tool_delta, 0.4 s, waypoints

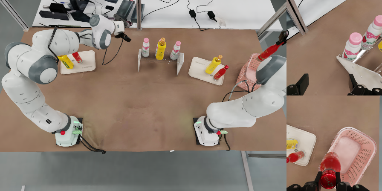R 872 724 641, 0 100 8, 100 0 -1, 27. L -111 882 818, 41 81 42, 72 -1 -70, 72. Camera 1158, 1 93 36, 100 -2 0

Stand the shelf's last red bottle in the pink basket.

R513590601500500496473 L561551570504500495501
